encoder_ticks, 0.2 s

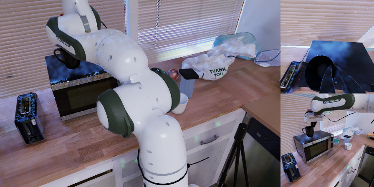R joints 3 18 2 -73 -5 123 50, 783 44 372, 51 0 -86, 2 -100 1, 8. Camera -191 181 848, 71 -34 -62, -43 -90 0
2087,2252,2068,1215,1988,3445,2622,8

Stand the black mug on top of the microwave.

2099,2326,2064,1324,1981,3401,2646,1
